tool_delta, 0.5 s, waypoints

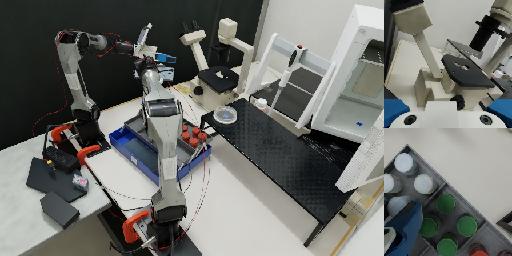R -106 723 897, 3 91 42, 100 -2 -3, 30. L -41 631 1173, 97 16 18, 23 -42 -88, 59. Camera 849, 4 67 74, 100 -7 0

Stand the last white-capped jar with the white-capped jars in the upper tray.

R499498511499499499470 L500500500500500500501
